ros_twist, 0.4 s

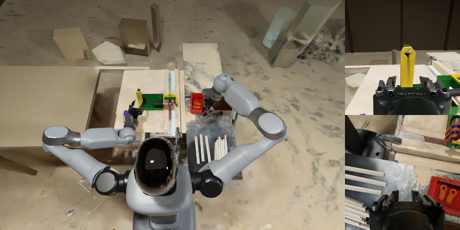R 467 -270 161, -5 21 -98, 98 18 -1, 29. L 576 164 154, 97 -13 -21, -13 -99 0, 55. Camera -161 -40 1215, 51 -2 -86, -2 -100 2

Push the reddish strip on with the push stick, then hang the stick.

right_twist: {linear: {x: 0.000, y: 0.000, z: 0.000}, angular: {x: 0.00, y: 0.00, z: 0.00}}
right_gripper: {position: 0.030}
left_twist: {linear: {x: -0.116, y: 0.017, z: 0.044}, angular: {x: 0.00, y: 0.00, z: 0.00}}
left_gripper: {position: 0.056}
